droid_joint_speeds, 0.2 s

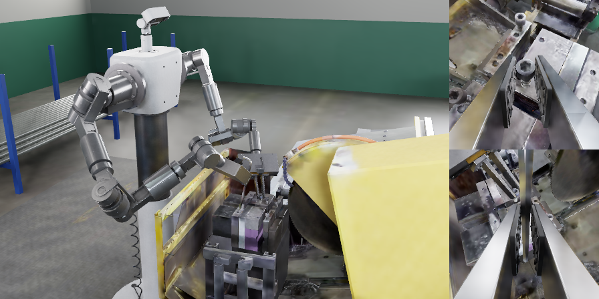R joints 146 -53 -128 -99 85 75 -18, 475 -171 169, 27 71 -66, 91 -41 -7, 8. L joints -109 -94 148 -101 -16 68 -3, 500 -30 56, 32 -64 -71, -87 -49 5, 14. Camera 958 -1669 868, -33 88 -34, 94 35 0

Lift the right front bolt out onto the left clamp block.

[0.29, -0.20, -0.04, -0.68, -1.00, 0.88, 2.13, 1.00, -0.49, -0.17, -0.10, -0.03, -0.63, 1.28, -0.65, 1.00]
